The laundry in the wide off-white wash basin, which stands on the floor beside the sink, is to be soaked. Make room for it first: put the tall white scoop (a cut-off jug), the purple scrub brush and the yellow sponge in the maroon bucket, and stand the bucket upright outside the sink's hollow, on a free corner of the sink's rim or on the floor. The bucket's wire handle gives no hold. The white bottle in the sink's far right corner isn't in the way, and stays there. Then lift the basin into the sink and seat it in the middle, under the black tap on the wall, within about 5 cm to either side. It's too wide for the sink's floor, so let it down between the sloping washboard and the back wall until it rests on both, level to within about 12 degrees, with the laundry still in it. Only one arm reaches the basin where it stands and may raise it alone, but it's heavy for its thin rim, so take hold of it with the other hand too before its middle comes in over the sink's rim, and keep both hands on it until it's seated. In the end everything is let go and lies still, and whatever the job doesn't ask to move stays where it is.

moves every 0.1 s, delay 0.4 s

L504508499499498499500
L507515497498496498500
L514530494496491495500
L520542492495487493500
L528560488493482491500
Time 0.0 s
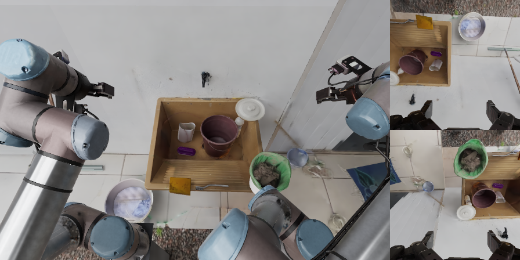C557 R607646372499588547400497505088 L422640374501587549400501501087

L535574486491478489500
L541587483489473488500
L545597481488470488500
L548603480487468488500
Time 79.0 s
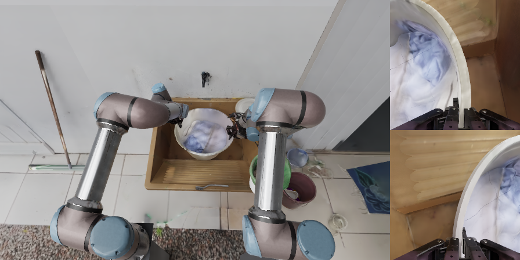C557 R551810435467594501410468529006 L473813459534592479408537515005

R500502500500500500537 L500501500501500500537
R500502500500500500537 L500501500501500500537
R500501500500500500537 L500500500500500500537
R501501499500500500530 L500500499500500500529
R501501499499500500516 L501500499500500500515
R503494499 L498493501
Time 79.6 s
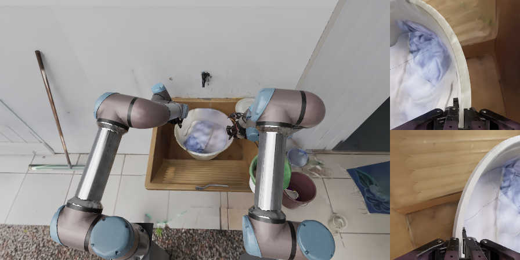C557 R551810436467594502410468529011 L473813459534592480408537515012

R505488498 L496486503
R510475499 L492474506
R514463500 L488464508
R516454498 L485456509
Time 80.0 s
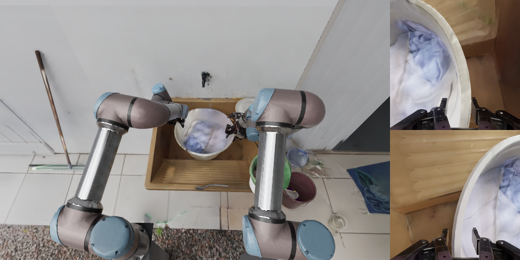C557 R551811436467594501410468529042 L473813459534592480408537515042

R517448498 L484450509
R515440493 L486442502
R512435488 L488436496
R508434484 L491435489
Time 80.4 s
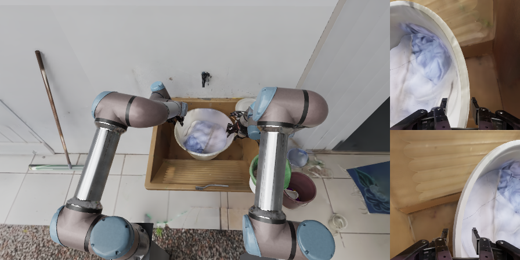C557 R553805435467594501410468530042 L471807460534592480408537515041

R504435481 L494436485
R502443482 L496443484
R501450483 L498450485
R501460486 L499461488
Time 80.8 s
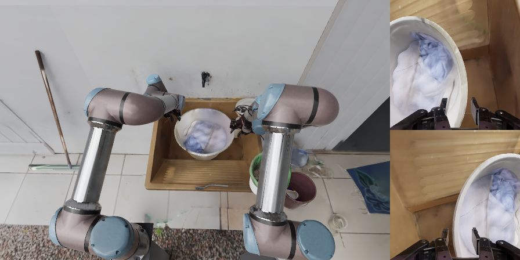C557 R556791434467594501410468530042 L468793461534592480408537515041

R501469489 L500469490
R501479493 L500479493
R501486496 L500487496
R501492497 L500493498
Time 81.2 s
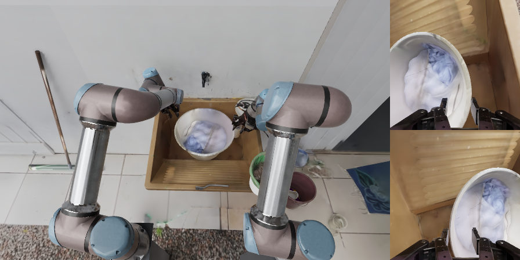C557 R557778430467594501410468530042 L467780457534592480408537515041

R501495498 L500496499
R501497499 L501498500
R501498499 L501498500
hold
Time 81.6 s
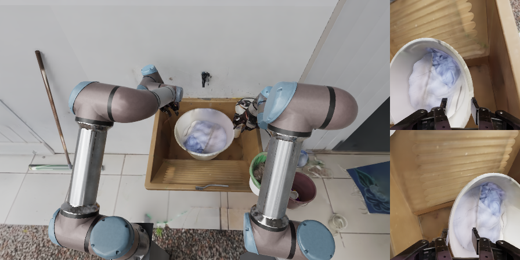C557 R557773428467594501410468530042 L467775455534592480408537515041

hold
hold
hold
hold
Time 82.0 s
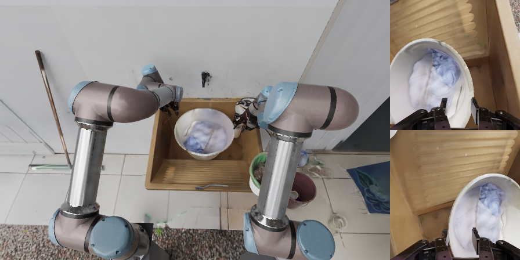C557 R557772428467594501410468530042 L467775455534592480408537515041

hold
hold
hold
hold
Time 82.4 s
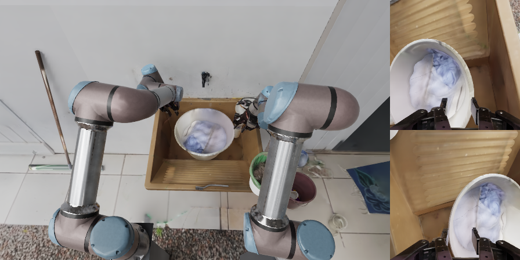C557 R557772428467594501410468530042 L467775455534592480408537515041

hold
hold
hold
hold
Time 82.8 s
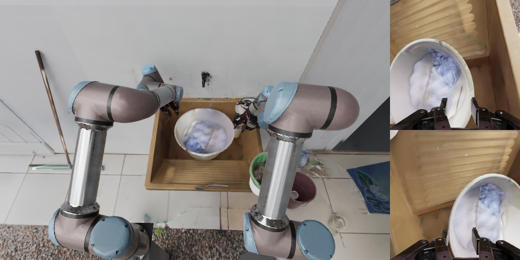C557 R557772428467594501410468530042 L467775455534592480408537515041

hold
hold
hold
hold
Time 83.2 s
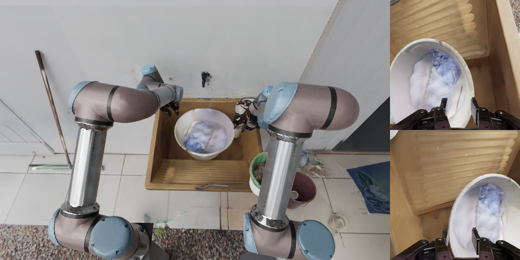C557 R557772428467594501410468530042 L467775455534592480408537515041

done
